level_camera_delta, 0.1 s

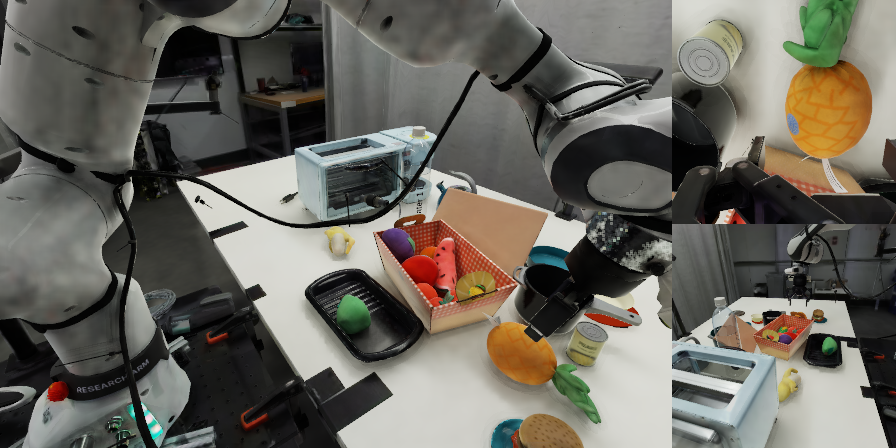R 299 386 365, -15 96 25, -80 3 -60, 88. Camera 503, -2 49 87, 100 4 0

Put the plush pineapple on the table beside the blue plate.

R479442501485502494501
